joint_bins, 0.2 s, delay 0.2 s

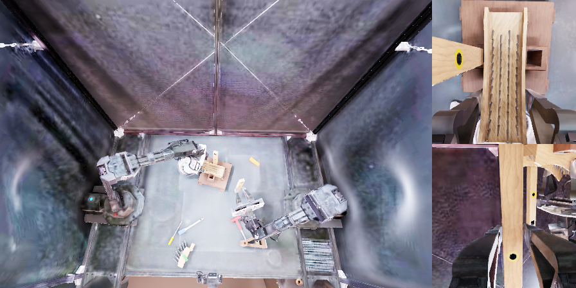R joints 27 10 39 -77 86 -38, 62 -120 158, 92 32 -22, -33 95 1, 22. L joints 31 17 5 -7 60 -134, 197 53 92, -2 -17 -98, -97 25 -2, 50. Camera -165 3 1142, 42 -1 -91, 1 -100 1

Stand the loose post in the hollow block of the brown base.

128 128 128 128 128 128 37 128 129 128 128 128 128 151
